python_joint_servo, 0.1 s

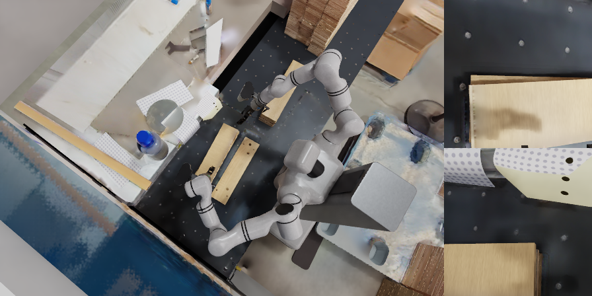R joints -64 -54 -33 -102 -9 -14 182, 387 -106 116, 28 30 -91, 20 -95 -25, 62. L joints -43 -67 98 87 92 99 -220, 348 234 119, 6 -26 -96, 9 -96 26, 62. Camera 210 329 1306, 14 -20 -97, -82 -57 0
right.servo_j([-1.123, -0.935, -0.572, -1.785, -0.154, -0.253, 3.168])
right.gripper.move(0.062)
left.servo_j([-0.758, -1.161, 1.708, 1.515, 1.600, 1.733, -3.836])
left.gripper.move(0.062)

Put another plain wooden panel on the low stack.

right.servo_j([-1.082, -1.026, -0.562, -1.731, -0.126, -0.254, 3.216])
left.servo_j([-0.721, -1.134, 1.696, 1.444, 1.601, 1.733, -3.742])
